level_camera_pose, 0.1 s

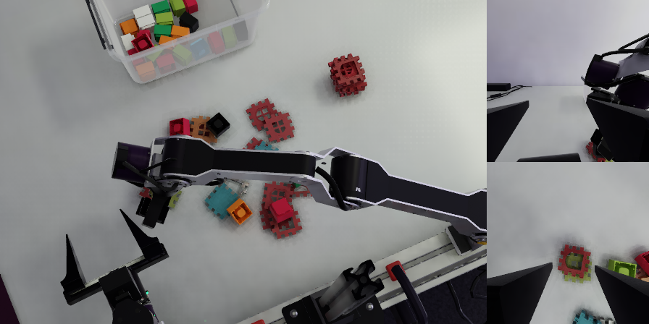R -149 1338 323, -24 97 7, 33 1 95, 63. L -229 1186 221, -45 7 89, 89 2 45, 88. Camera 1381, 0 96 27, 100 0 0
R463834331476597507533501595063 L443796305455507589589502545088

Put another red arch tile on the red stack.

R463837330478597512546500589064
